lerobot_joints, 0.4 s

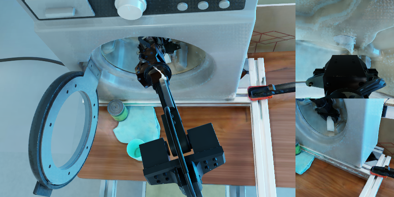R joints 19 14 15 -17 28 24, 395 116 90, 57 5 -82, 13 -99 3, 30. Camera 4 1 773, 35 18 -92, 7 -98 -17
{"j1.pos": 18.9, "j2.pos": 13.8, "j3.pos": 14.8, "j4.pos": -16.9, "j5.pos": 28.1, "j6.pos": 24.3, "grip.pos": 59}

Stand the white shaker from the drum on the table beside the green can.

{"j1.pos": 18.8, "j2.pos": 7.3, "j3.pos": 19.0, "j4.pos": -16.0, "j5.pos": 26.0, "j6.pos": 24.4, "grip.pos": 0}
